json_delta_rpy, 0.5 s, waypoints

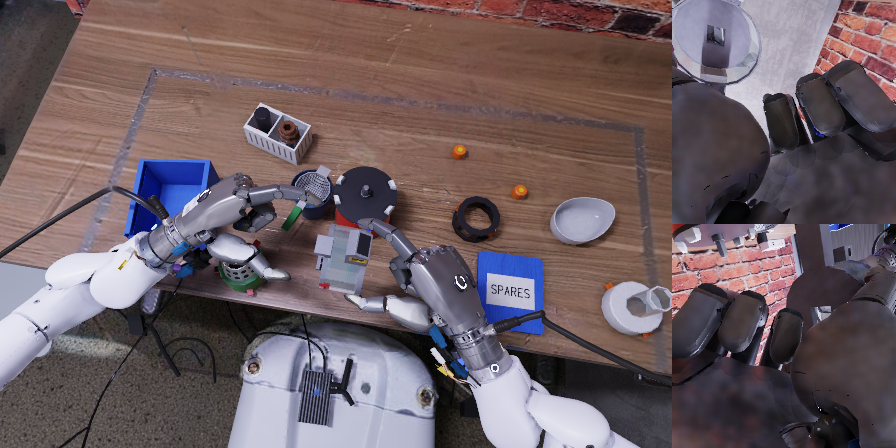R 370 -6 192, 22 88 -42, -92 4 -40, 87, tips -62 -116 233, -65 -218 232, -20 -138 138, 3 -141 131, 16 -149 122. L 380 83 220, -13 -94 -32, 91 -24 35, 93, tips -83 120 213, -86 227 212, -36 150 119, -14 155 117, 2 161 108. Camera 187 0 810, 36 6 -93, 17 -99 0

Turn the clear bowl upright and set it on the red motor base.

{"right": {"position": {"x": -1.0, "y": 0.6, "z": 3.7}, "rotation": {"roll": 12.4, "pitch": 1.1, "yaw": -1.9}, "grip": 0.46, "thumb": {"thumb_x": 0.0, "thumb_y": 0.1, "thumb_z": 0.0}}, "left": {"position": {"x": -1.6, "y": -13.6, "z": -1.0}, "rotation": {"roll": -4.6, "pitch": 3.0, "yaw": -0.5}, "grip": 1.00, "thumb": {"thumb_x": 0.2, "thumb_y": 0.7, "thumb_z": 0.2}, "index": {"index_x": 0.4, "index_y": -0.9, "index_z": 0.3}}}
